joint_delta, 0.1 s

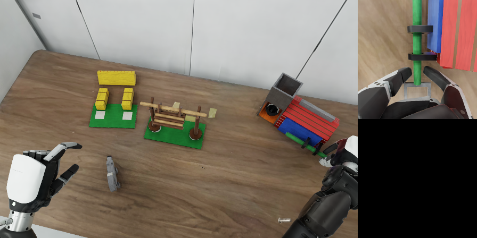R joints -31 -8 -34 8 -98 5 54, 522 -401 39, 8 15 -99, 90 -43 1, 17, tips -7 137 176, -5 175 171, -12 129 110, -34 125 105, -51 127 109. L joints 24 21 4 -42 55 4 2, 327 247 165, 64 -48 -60, 64 -11 76, 47, tips 55 122 171, 51 190 164, 41 132 105, 62 129 97, 78 128 96. Camera 169 -42 764, 46 10 -88, 22 -98 0

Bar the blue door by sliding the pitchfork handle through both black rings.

R499501500495499500504513t499497501i499503501 L500500500500500500500502t500500500i500500500m500500500r500500500l500500500
